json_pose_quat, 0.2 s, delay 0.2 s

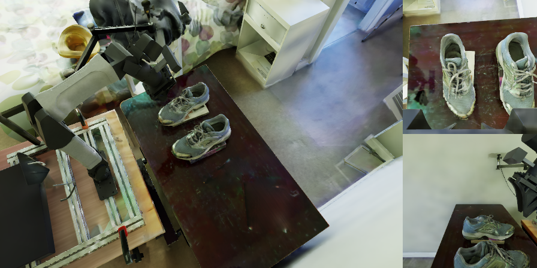R 325 92 239, 51 1 -86, 0 -100 -2, 34. Camera 234 -416 932, 20 40 -90, 90 -44 0
{"arm": {"position": [0.325, 0.092, 0.239], "rotation": [0.008, -0.965, 0.001, -0.262], "gripper": 0.034}}

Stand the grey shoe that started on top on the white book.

{"arm": {"position": [0.327, 0.090, 0.237], "rotation": [0.000, -0.965, -0.001, -0.264]}}
